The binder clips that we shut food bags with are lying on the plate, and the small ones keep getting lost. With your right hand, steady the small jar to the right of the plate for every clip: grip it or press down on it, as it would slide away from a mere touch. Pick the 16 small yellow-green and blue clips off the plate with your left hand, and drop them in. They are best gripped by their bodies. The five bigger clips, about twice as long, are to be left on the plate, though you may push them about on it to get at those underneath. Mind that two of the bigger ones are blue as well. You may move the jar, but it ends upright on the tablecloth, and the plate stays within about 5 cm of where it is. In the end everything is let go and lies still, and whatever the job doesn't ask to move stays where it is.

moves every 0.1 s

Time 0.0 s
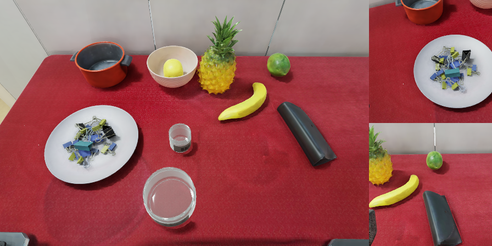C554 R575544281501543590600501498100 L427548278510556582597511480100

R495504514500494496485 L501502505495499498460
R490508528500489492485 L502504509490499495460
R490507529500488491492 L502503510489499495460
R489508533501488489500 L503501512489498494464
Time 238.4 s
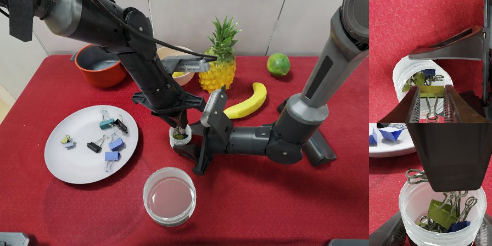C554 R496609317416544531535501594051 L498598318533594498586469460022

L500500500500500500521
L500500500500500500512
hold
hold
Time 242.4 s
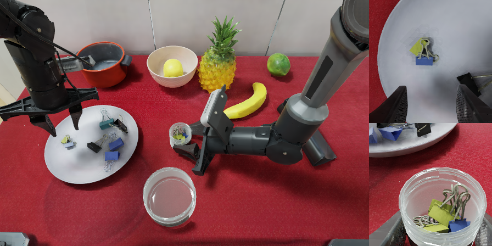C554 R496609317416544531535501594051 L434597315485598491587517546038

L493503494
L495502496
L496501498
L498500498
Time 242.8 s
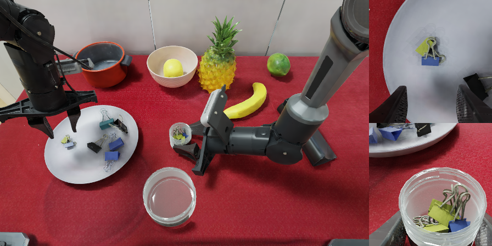C554 R496609317416544531535501594051 L433597314484598490587519546038

L499500498
hold
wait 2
L499506498501500499500
L499513496503499499500
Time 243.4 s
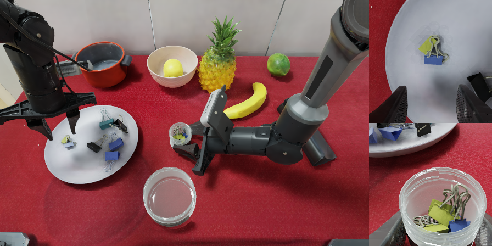C554 R496609317416544531535501594051 L432598313483598489587520546038

L499518497504499498500
L500520501505499498500
L500514503504500499500
L500513503
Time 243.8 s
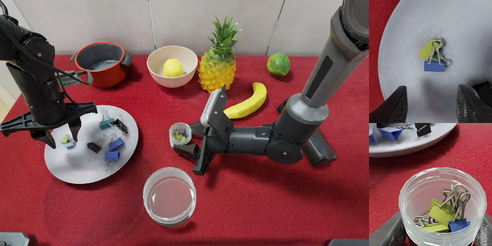C554 R496609317416544531535501594051 L431604311484598492586518547038

L499513503
L500513502
L500509502
L500508503
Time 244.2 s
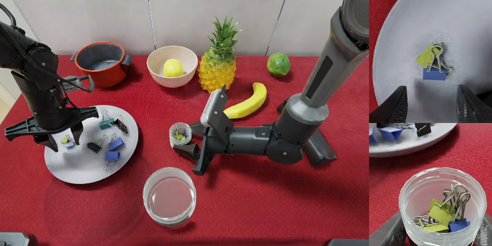C554 R496609317416544531535501594051 L431607311484598492586518547038

L500508503
L500509502
L499509502
L500509502
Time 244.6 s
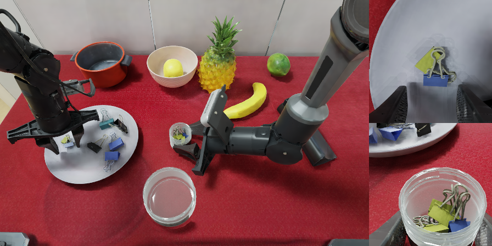C554 R496609317416544531535501594051 L430610311484598492586518547038

L500506502
L501503502
L501501502
L501501502
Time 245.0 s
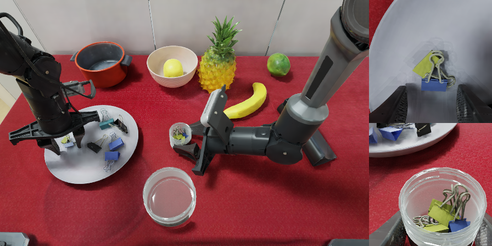C554 R496609317416544531535501594051 L430611311484598493586517547038

L501501502
L501501502
L501501502
hold
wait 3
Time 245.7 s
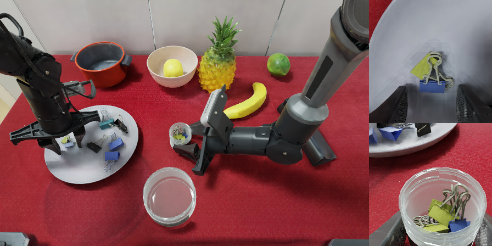C554 R496609317416544531535501594051 L431611311485599493586517547038

hold
L499500500500500500495
L499501500500500500495
L500501500500500500490
L500501500500500500490
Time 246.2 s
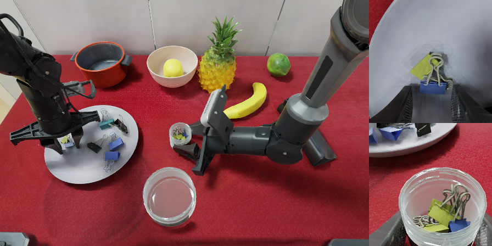C554 R496609317416544531535501594051 L430611311485599493586517547028

L500500499500500500490
L500500499500500500490
L500500500500500500490
L500500500500500500491
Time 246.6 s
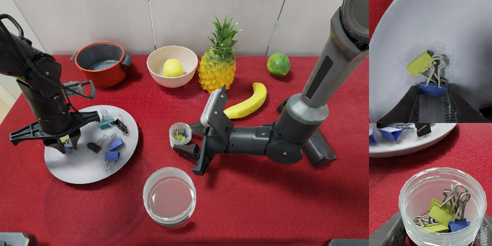C554 R496609317416544531535501594051 L430611311485599493586517547019

L500500500500500500495
L500500500500500500495
L500500500500500500495
L500500500500500500505
L502486500
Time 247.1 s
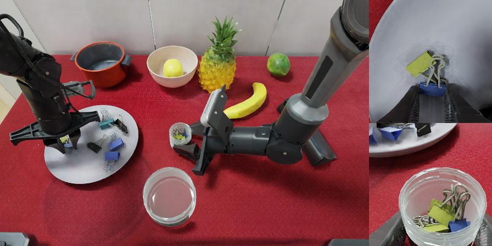C554 R496609317416544531535501594051 L430611311485599493586517547019

L504473501
L505462502
L507457504
L507470503
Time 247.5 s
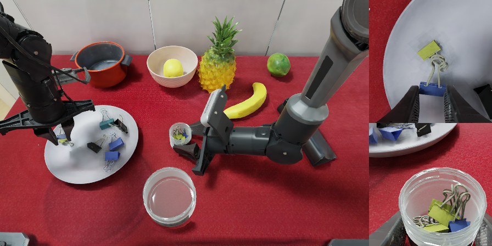C554 R496609317416544531535501594051 L431601312484598493586518549019

L506483502
L504492501
L504494502
L505494503
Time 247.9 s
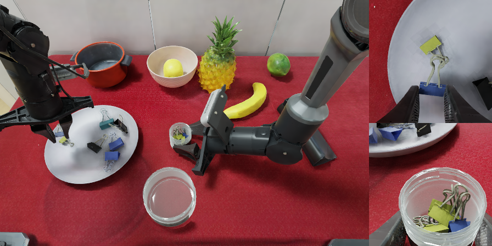C554 R496609317416544531535501594051 L431600312483598492586518549019

L505495503
L504496502
L502497501
hold
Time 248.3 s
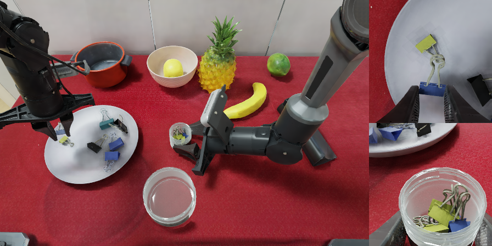C554 R496609317416544531535501594051 L432598312484599493586517548019

hold
hold
hold
L513494500500499498500
L527487501500499496500
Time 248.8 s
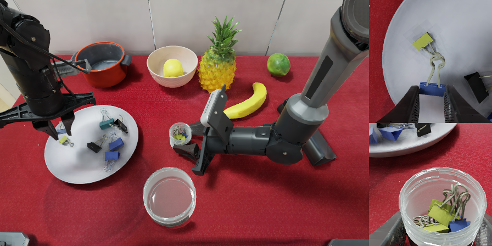C554 R496609317416544531535501594051 L434597312485599493586516548019

L537482501501498495500
L541484500501496493500
L542489499501495491500
L543493499500494490500
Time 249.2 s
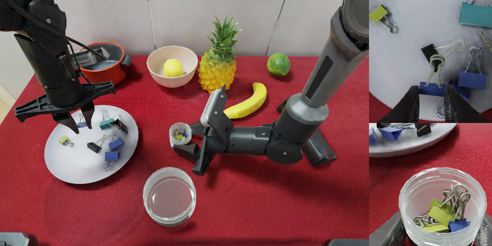C554 R496609317416544531535501594051 L448592313494600494587508550019

L530496500500495493500
L530498500500495493500
L534501500500495492500
L542501500500495490500
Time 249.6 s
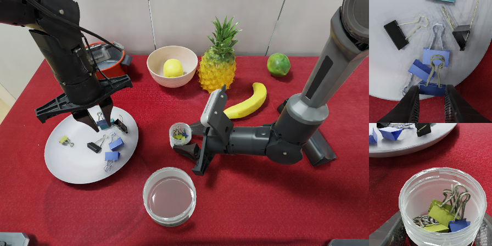C554 R496609317416544531535501594051 L457591313502600495585501552019

L531502501500496493500
L532503503501496492500
L536505504501495492500
L544506504501494490500
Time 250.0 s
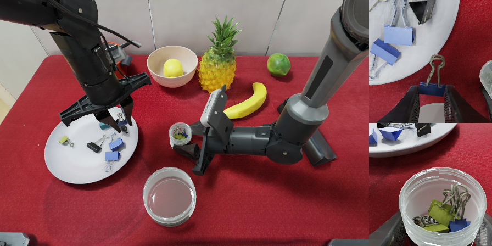C554 R496609317416544531535501594051 L470591312512599495583493556019

L532505503500495492500
L532506503500495492500
L536507504500495492500
L541508504501495491500
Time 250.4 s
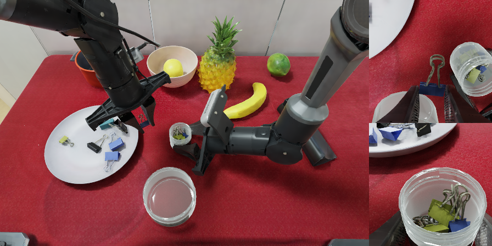C554 R496609317416544531535501594051 L482592313521598495580486559019

L532507504501496492500
L526508504501496494500
L523509504500496495500
L522509504500497495500
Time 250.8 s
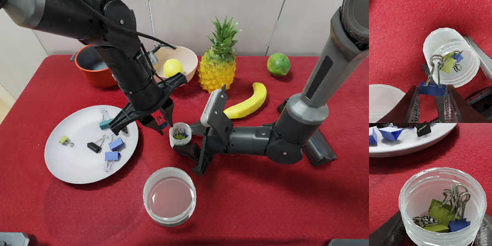C554 R496609317416544531535501594051 L491594313528596496577480561019

L519509504500497496500
L515508504501497497500
L513507504501497497500
L511506504501498498500
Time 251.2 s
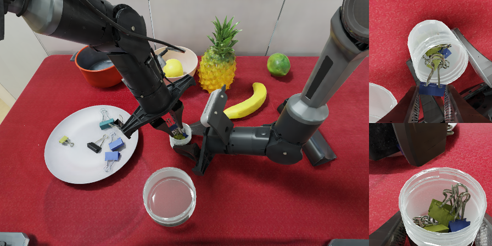C554 R496609317416544531535501594051 L495595313531595496575478562019

L510506504501498498500
L510506504501498498500
L510506504501498498500
L507505504
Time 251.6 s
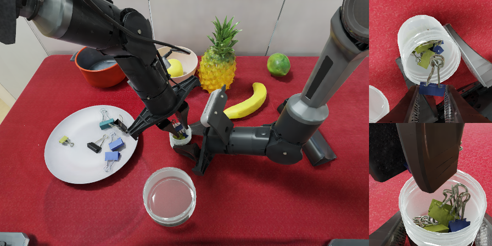C554 R496609317416544531535501594051 L498596313533594497574476563019

L504504503
L502503503
L502503503
L501504503
L501504503
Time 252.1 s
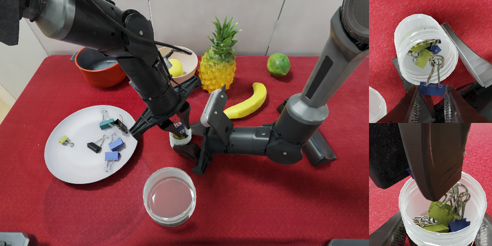C554 R496609317416544531535501594051 L499597313533594497574476563019

L501503503
L500502502
hold
hold
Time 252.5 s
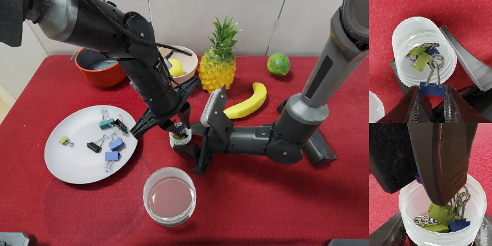C554 R496609317416544531535501594051 L499597314533594498574475563019

hold
L500500500499499500516
L500500500499499500516
L500500500500500500509
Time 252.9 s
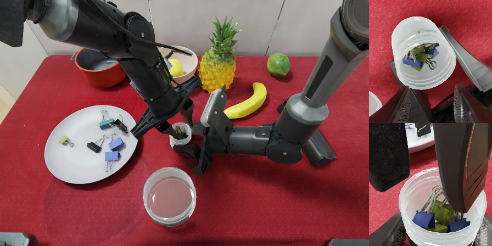C554 R496609317416544531535501594051 L499597314534594498573475564034

hold
hold
hold
L485497501499498502500
L470493502498497504500
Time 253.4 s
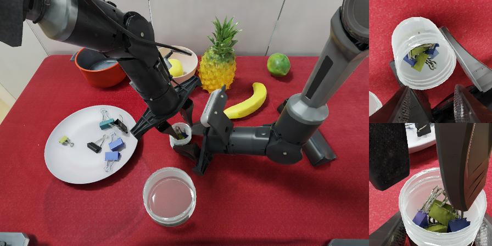C554 R496609317416544531535501594051 L499597314534594498573475564034

L458491501497496506500
L463493499497497506500
L462495497496496507500
L458496497496495508500
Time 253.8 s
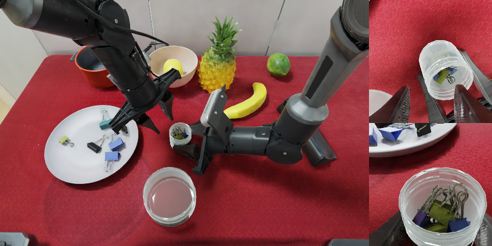C554 R496609317416544531535501594051 L487594316529596498570481569034

L453497496495494510500
L462498497496496508500
L461499497496495509500
L458499497496495509500
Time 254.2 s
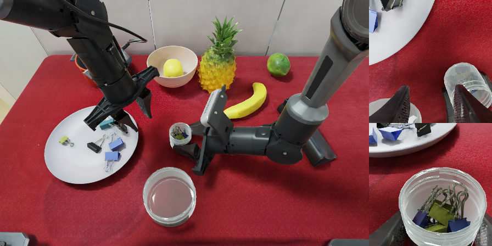C554 R496609317416544531535501594051 L475593317521598496566489574034

L452499497496493510500
L461499496497495508500
L461500496497495509500
L458501496497495509500
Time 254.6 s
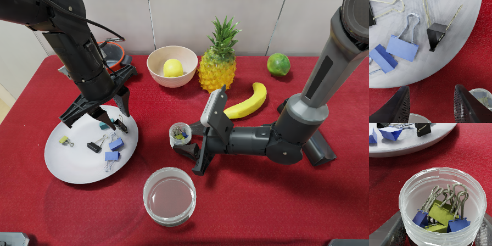C554 R496609317416544531535501594051 L463593317514599495562496579034

L452501496496493510500
L461501496497495509500
L462502496497495509500
L458503496497495509500
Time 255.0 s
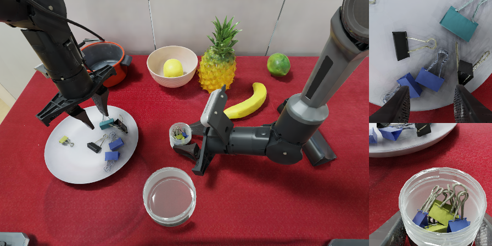C554 R496609317416544531535501594051 L452593318506600494557502582034

L455504495496494510500
L462503495497495509500
L467504495497495508500
L471505495497496507500
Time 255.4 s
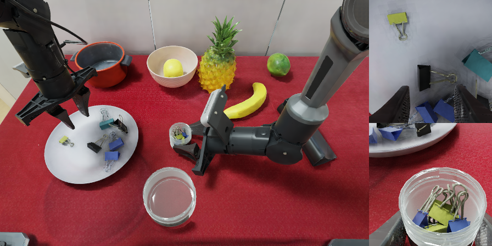C554 R496609317416544531535501594051 L440594319498600493550507586034

L472505494497496506500
L476505493497497506500
L480506493497498505500
L483506494497498505500
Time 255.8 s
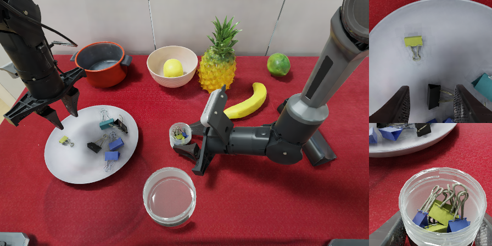C554 R496609317416544531535501594051 L434595319494599492547510588034

L485505494497499504500
L486505494498499504500
L486505494498499504500
L486505494498498504500
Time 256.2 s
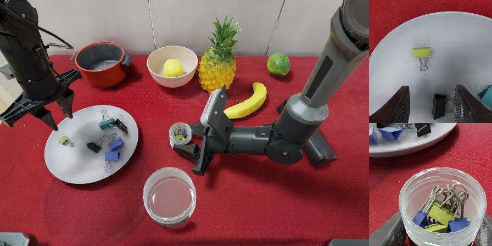C554 R496609317416544531535501594051 L430595319491599491545512588034

L489504495498499503500
L492504495
L494504495
L495503495
L495503495
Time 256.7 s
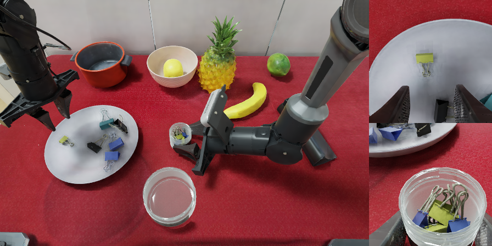C554 R496609317416544531535501594051 L429596319491599491544513589034

L495503495
L496503496
L498502498
hold
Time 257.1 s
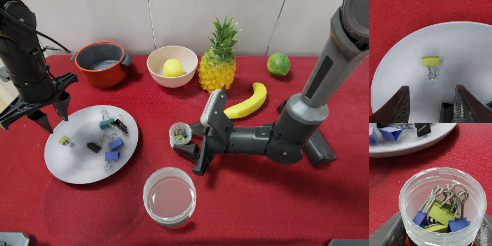C554 R496609317416544531535501594051 L428596318489599489544514588034

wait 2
L499507499
L498513498501500502500
L497518498
L497520499502500503500
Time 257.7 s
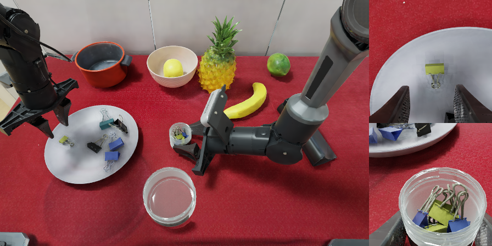C554 R496609317416544531535501594051 L427601317488599489544515589034

L498519500
L499516500
L500513500
L501508500
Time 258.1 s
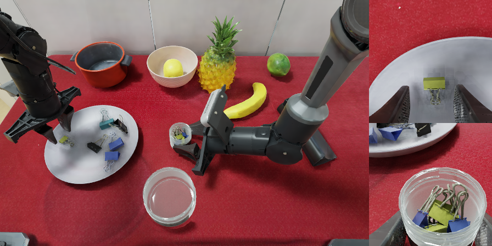C554 R496609317416544531535501594051 L426606317486599490543515589034

L501507500
L500507500
L500508500
L500508499
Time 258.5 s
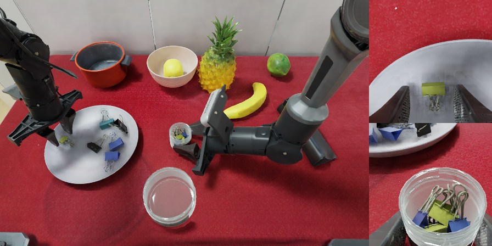C554 R496609317416544531535501594051 L425608316486599491544515589034

L500507499
L501505499
L501502500
hold
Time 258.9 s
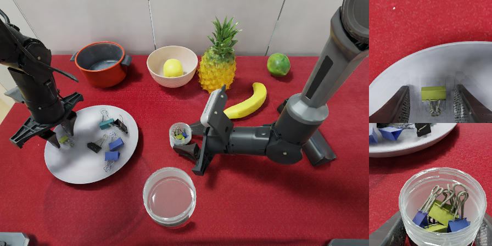C554 R496609317416544531535501594051 L425610316486599491544514589034

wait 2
L501500500500500500495
L501500500500500500495
L500500500500499500490
L500500500500499500490
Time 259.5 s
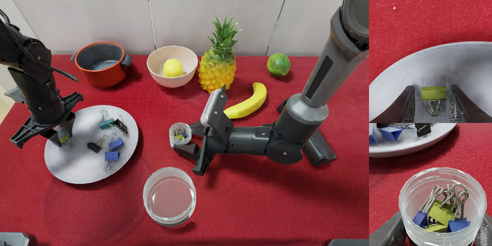C554 R496609317416544531535501594051 L425610316486599491543514589024

L500500500500500500490
L501500500500500500490
L500500500500500500491
L500500500500500500492
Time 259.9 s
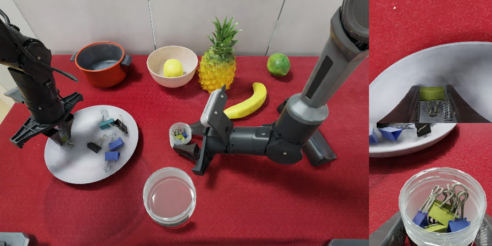C554 R496609317416544531535501594051 L425610316486599491543514589018

L500500500500500500495
L500500500500500500505
L502486501
L504472502
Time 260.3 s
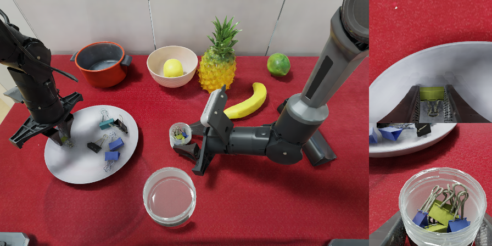C554 R496609317416544531535501594051 L425610316486599491543515589018

L520462502500500498500
L536457503501501495500
L546466502501500492500
L547475500501500490500
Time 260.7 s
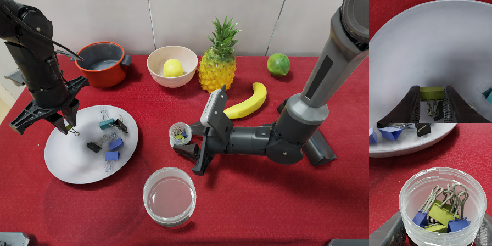C554 R496609317416544531535501594051 L433599317489599491545513588018

L543482500501499490500
L544485500502499490500
L546487501502499489500
L545488501502499490500
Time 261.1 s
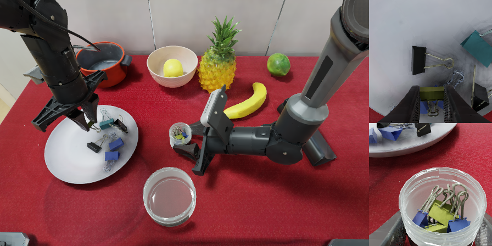C554 R496609317416544531535501594051 L449595317500600492546507589018

L546490502502499489500
L547492502502500489500
L546494503502500489500
L547496503502499489500
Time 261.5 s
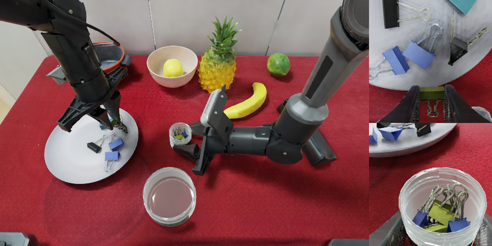C554 R496609317416544531535501594051 L462593316510599493546502589018

L548497504503499489500
L547498504503499489500
L548500503502499489500
L547501503502499489500
